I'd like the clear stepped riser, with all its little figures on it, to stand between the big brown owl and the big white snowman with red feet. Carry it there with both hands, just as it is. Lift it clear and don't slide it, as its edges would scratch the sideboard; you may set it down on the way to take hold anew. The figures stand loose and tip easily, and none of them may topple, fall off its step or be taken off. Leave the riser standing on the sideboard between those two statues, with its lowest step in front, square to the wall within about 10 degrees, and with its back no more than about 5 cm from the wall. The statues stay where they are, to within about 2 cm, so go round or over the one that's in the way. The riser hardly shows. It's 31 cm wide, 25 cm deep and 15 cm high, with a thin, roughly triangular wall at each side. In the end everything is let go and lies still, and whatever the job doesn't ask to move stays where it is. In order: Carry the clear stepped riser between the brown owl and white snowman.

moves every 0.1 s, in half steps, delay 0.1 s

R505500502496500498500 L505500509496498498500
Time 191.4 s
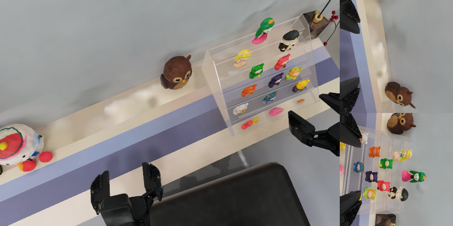C576 R584664298464558573588497547082e639595178 L474666259483559579598500521083e503595132

R510500507493502497500 L508498517495498498500
R517494516493502497500e535508530 L517492536495498498500e462532523
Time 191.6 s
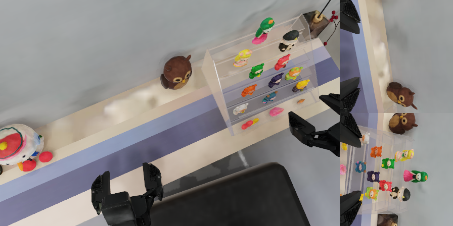C576 R585665297464560572588497547082e640595179 L474667259483561577598500522083e503596132

R521492522493502497500e544508539 L522492545495496498500e455542533
R532492527493502495491 L535490555495500498491
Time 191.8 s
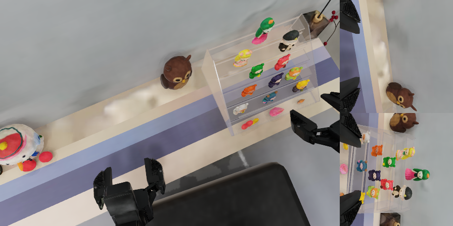C576 R586665298465563570589498546082e642596182 L476667262482563575597500524083e500600135

R533492530493504497491 L542492560495498498491
R534494532493502495486e524518541 L545490561495498498486
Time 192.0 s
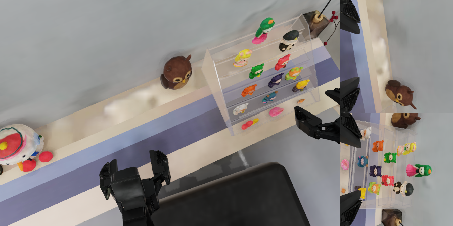C576 R589665300467566568589498545080e645597185 L479667267482566573597500524080e498605139

R532494536493502495490e529518548 L548490560495498496489e490558568
R534494537493502495487 L547492558495498496487e487552569
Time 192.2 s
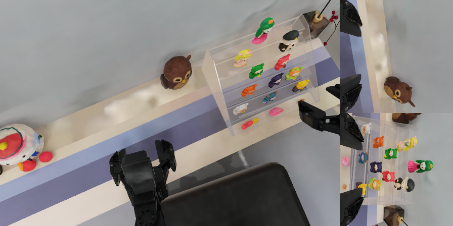C576 R592665303468568566589499545072e647599189 L484666272482568571597499526072e499611146

R532496536493504495491 L548496554495500498491
R532496538493504495487 L554498552495498498487
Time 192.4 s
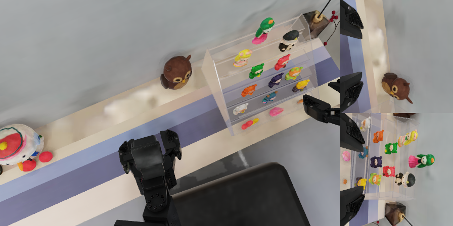C576 R595665306470571564590499544066e648602193 L488666277482570569596499526065e498616153

R530498537493502497490 L556498553495498498490
R530500537493502497486e512522553 L555500550495498498487e516534574
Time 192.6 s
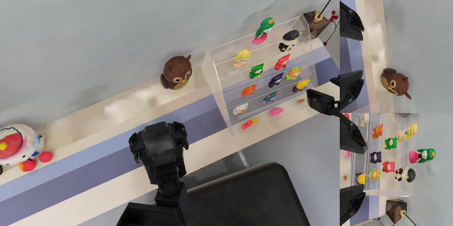C576 R598665309471573562590499543059e648605197 L493666282481572567596499527058e501620160

R530502537491504496490e510522557 L554498547495498498491e512528573
R531504540492504494487 L554502546493498497488
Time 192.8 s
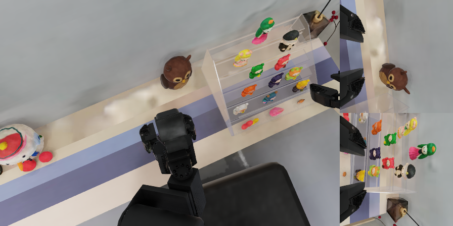C576 R600666312472576559590500543052e649607202 L498667286481574565596500529052e504623167

R529502543493504495491 L559502545493498495491
R525504542493504495489 L559502545493498495489e503516569
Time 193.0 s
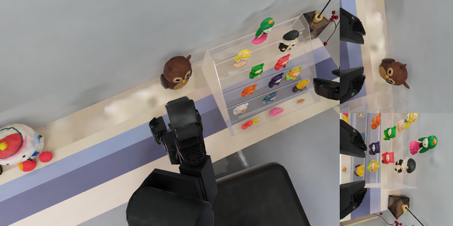C576 R603666315474578557591500542045e649610208 L503667290481576563595499530045e506625173

R524506541493504497492 L558504543493498497492
R520508539493502497491 L555504544494498499491
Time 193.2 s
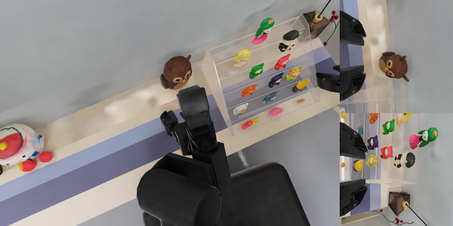C576 R605667319476580555591500541040e649612214 L509668294481578560595499531040e507627180

R519510541491502496494 L559506541495498498494
R514512539491502496494 L559506539493500497494
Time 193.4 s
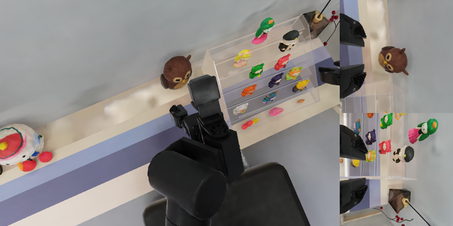C576 R608668323478582553592499540035e648614220 L515669298481579558595499533035e506628187

R510512542493504497500e506502566 L559508539493500497500e473504571
R507516538490504498500e509498565 L559508541495498498500
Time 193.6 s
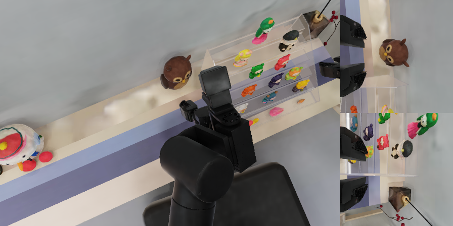C576 R609669327479584550592500539032e648615226 L521670301482581555594499533032e504628193

R512518538491502496500 L553510534494498499500
R504512526 L536506522e479496548
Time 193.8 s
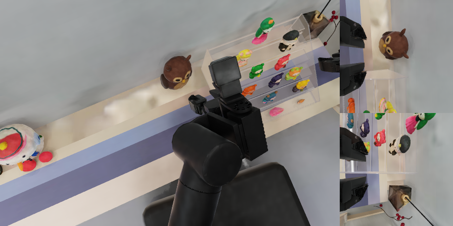C576 R610671330480586547592500538031e649614232 L526671305481583553594499534031e502628199

R498510519495502498500 L529504519496500498500e483496543
R499512517493502497500 L525510518494498499500
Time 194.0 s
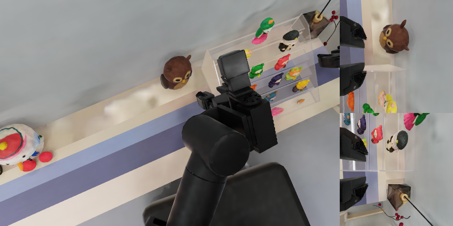C576 R610672332481587546592500538031e648614236 L530671307482584552594499535030e501628204

R497506516e507490534 L522504514
R499506513496502498500e516484529 L519502512498500499500
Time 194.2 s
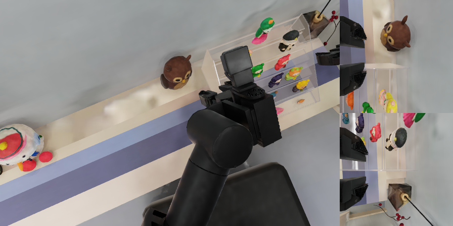C576 R609673334482588544593500538031e648615240 L532672308482585550593499536030e500627208

R504510511495502498500 L518506510496500500500e487494529
R500508509 L514504508e484494528
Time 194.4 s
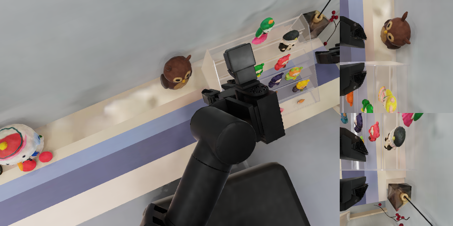C576 R610673335483589543593500537031e649613242 L534673309482586549593499536030e500627210

R499506508 L509502508
R497506507e520482513 L508506506
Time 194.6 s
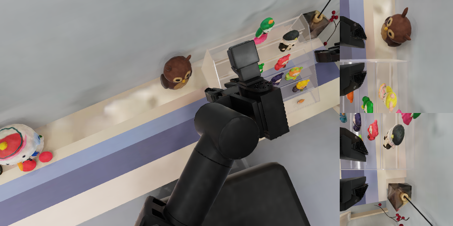C576 R610674336483589542593500537031e649613244 L535673310482586548593499536030e499626213

R498502505e527476512 L507504503
R507506503 L509502504e479496517
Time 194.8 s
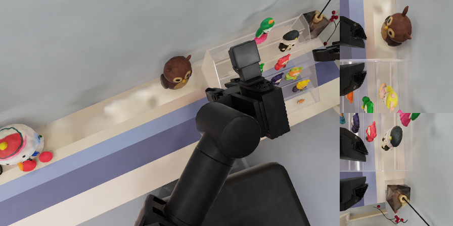C576 R609674337482589542593501537031e651611245 L536674310482586548593500536030e499626213

R502508501 L508502506e473494521
R499506502 L504504506
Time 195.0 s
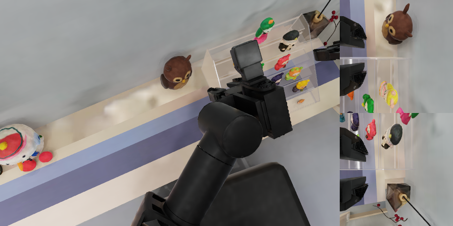C576 R609674337483589542593500537031e652610245 L537674310482586548593499536030e498626215

R498504505e521478511 L505504504
R498504505e527472514 L505506502
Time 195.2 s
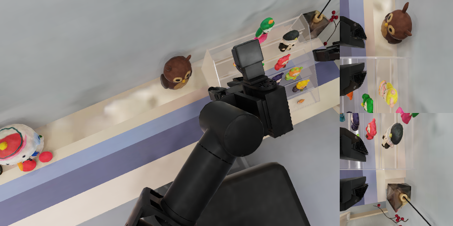C576 R609675337483589542593501537031e653609246 L538674311482586548593500536030e496625216

R507508503 L508504506e485494515
R501508498 L505502504e485494515
